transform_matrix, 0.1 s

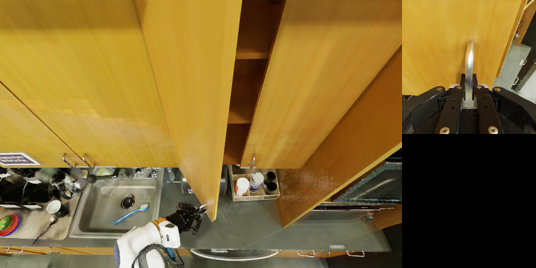R 381 22 691, 48 -73 -48, -83 -56 1, 10. Camera 148 3 1553, 58 2 -82, -2 -100 -3
matrix: 0.277 -0.832 0.481 0.381 -0.393 -0.555 -0.733 0.022 0.877 0.014 -0.480 0.691; gripper: 0.010

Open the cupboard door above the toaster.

matrix: 0.249 -0.863 0.439 0.380 -0.435 -0.505 -0.745 0.028 0.865 -0.006 -0.501 0.692; gripper: 0.000
